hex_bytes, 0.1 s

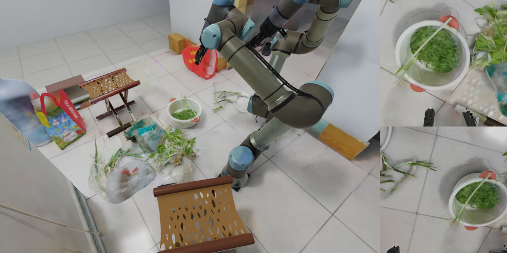R 295 431 908, -38 87 31, -65 -1 -76, 87. L 40 479 885, -30 93 21, -41 7 -91, 26. Camera 1014, 0 74 67, 100 0 0

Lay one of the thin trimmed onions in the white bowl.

7A08387638008008000167C47729477EA82F789B4E
